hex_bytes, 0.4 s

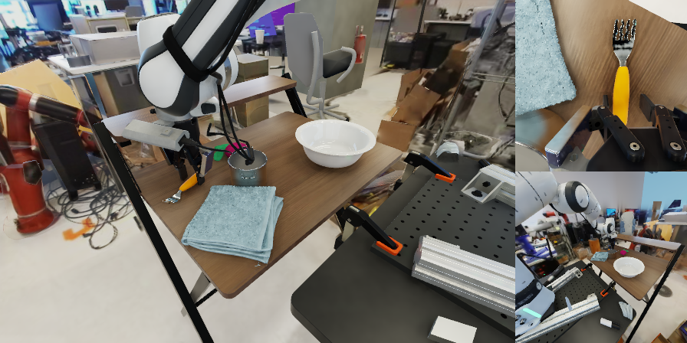R -174 370 507, -1 100 -1, -91 0 42, 50. Camera 383, -2 57 82, 100 3 0

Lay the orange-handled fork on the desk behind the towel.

7FF7FF8068008008006F8
